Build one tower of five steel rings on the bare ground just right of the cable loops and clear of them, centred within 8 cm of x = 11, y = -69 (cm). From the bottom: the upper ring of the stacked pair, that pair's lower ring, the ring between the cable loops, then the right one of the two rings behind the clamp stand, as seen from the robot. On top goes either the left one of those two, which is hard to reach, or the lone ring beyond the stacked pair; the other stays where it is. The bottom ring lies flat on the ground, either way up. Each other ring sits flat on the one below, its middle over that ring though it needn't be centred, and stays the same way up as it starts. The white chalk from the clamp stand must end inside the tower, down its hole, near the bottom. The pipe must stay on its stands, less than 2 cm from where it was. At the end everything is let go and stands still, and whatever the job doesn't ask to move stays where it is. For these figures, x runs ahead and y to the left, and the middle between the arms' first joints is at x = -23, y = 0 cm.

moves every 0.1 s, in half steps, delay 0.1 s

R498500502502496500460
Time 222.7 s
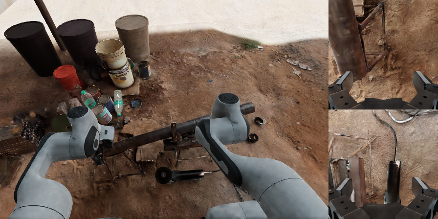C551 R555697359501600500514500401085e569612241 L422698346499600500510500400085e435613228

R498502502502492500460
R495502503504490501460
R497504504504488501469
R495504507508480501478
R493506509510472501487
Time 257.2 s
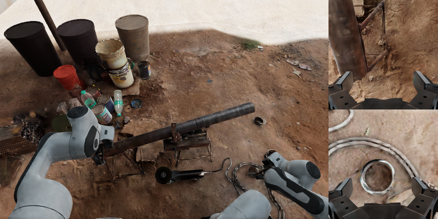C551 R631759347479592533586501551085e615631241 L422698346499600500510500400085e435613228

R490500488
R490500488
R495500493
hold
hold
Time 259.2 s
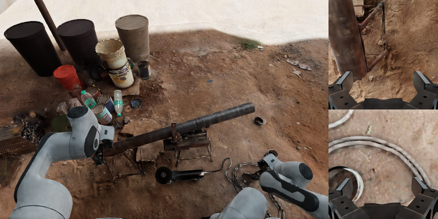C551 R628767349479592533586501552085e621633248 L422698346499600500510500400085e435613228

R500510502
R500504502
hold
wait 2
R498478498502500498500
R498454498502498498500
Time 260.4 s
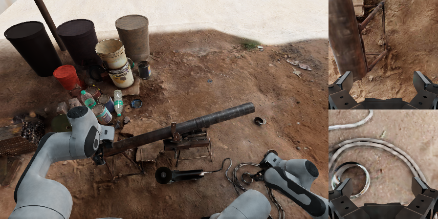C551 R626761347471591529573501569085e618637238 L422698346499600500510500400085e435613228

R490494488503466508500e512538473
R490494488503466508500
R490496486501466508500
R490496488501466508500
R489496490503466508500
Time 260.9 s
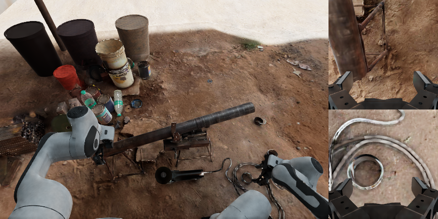C551 R624760343457589519547504588085e621645233 L422698346499600500510500400085e435613228

R491496493503466508500
R490496488503468507500
R495496495501480504500
R493496495501482506500
R491496491501474506500
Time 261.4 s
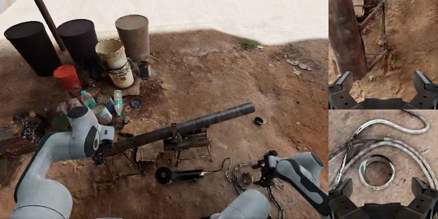C551 R621760340450586508522504597085e625649234 L422698346499600500510500400085e435613228

R493496493501476506500e515532494
R496496497501484504500e514534490
R496500497502494502500
hold
hold
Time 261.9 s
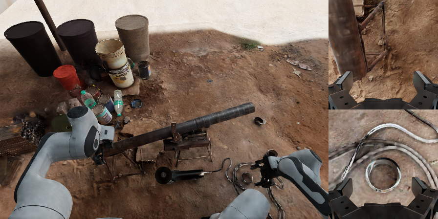C551 R620760338447585501508504600085e627653234 L422698346499600500510500400085e435613228

hold
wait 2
R492512503
R485524504
R483530504
R490518502e507528491
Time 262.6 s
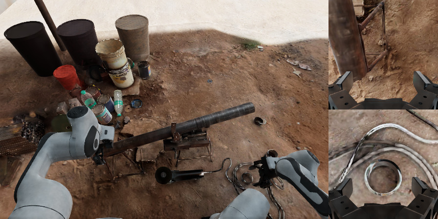C551 R618762339447585501508504600085e628654234 L422698346499600500510500400085e435613228

R494510501e504530486
R494512501
R494514499
R492514503
R492514503
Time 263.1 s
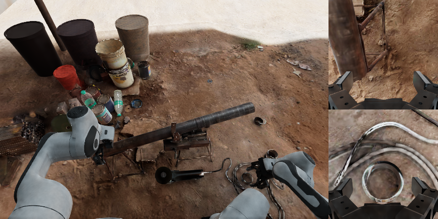C551 R616766339447585501508504600085e629658233 L422698346499600500510500400085e435613228

R492514501e503520494
R494510501e501520490
R496504501
hold
hold
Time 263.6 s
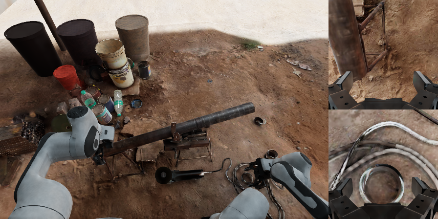C551 R615768339447585501508504600085e630661233 L422698346499600500510500400085e435613228

hold
hold
R500500498502500500460
R500502498502500500460
R500502500502500500460
R498502502500500500460
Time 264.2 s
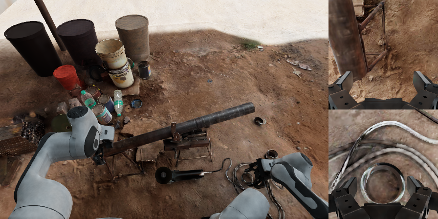C551 R615768339447585502508503600068e630661233 L422698346499600500510500400085e435613228

R500500502500500500460
R500502500500500500460
R500502500500500500460
R500502500500500500460
R504480503
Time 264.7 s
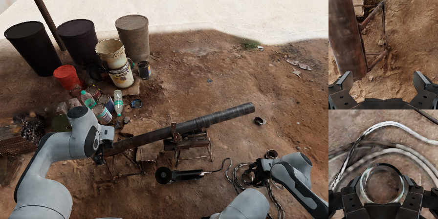C551 R615768339447585502508503600058e630661232 L422698346499600500510500400085e435613228

R505456505
R526446518500502500490
R545454527500506502490
R548468533500506502490
R547472537497504504490
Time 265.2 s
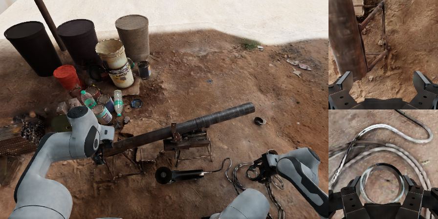C551 R621759343447585504511503599058e630659233 L422698346499600500510500400085e435613228

R547474539498506502490e522516528
R554476542500506502490e524520528
R553478540500506502490
R553478538499506504490
R554476542500506502490
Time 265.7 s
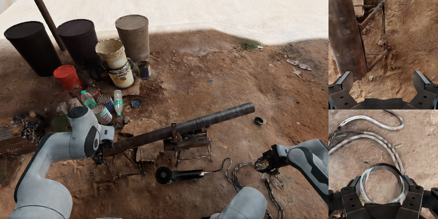C551 R633755352447585506516503599058e635662240 L422698346499600500510500400085e435613228

R554480542500506502490
R554484542500508502490
R555486540499508504490
R553490540499506504490
R547494535500504502490
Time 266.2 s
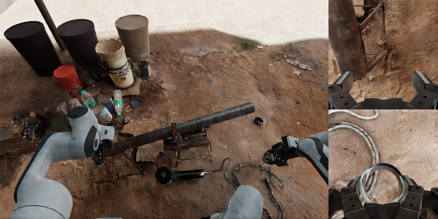C551 R649751364447584509524504597058e640664251 L422698346499600500510500400085e435613228

R540496532500504502490
R531496525
R520496515
R516496513502502502490e507514509
R514494512e505514507
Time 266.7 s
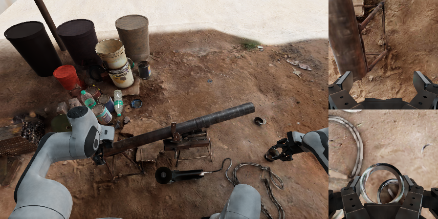C551 R658751371447584510526505596058e643666259 L422698346499600500510500400085e435613228

R515494510500504502490
R513496510
R510496512
R513496508
R513496508
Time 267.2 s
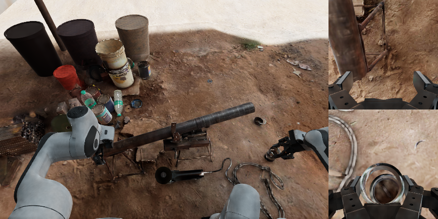C551 R661751373446584511528505596058e644668262 L422698346499600500510500400085e435613228

R509494505
R501496504
R498494502
R498494500
R500494500
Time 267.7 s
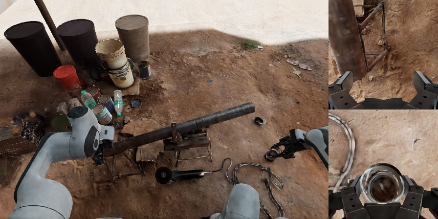C551 R663751374446584511528505596058e644668263 L422698346499600500510500400085e435613228

R500494500
R500496500
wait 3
R500508500
R502516500
R502520502
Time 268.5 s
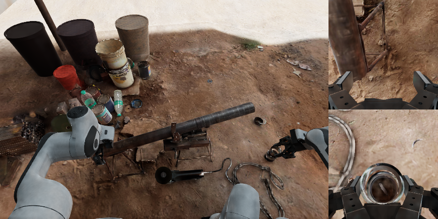C551 R662751374446583511528505596058e644669263 L422698346499600500510500400085e435613228

R503514505
R504512503498500498490
R504514501
R502518500
R502512502
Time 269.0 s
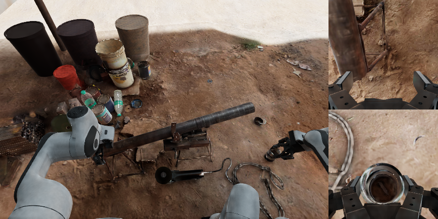C551 R662755374446583511528506596058e645670264 L422698346499600500510500400085e435613228

R502506502500500500518
R502504500498500500518
R502504500498500500518
R502504502500500500511
hold
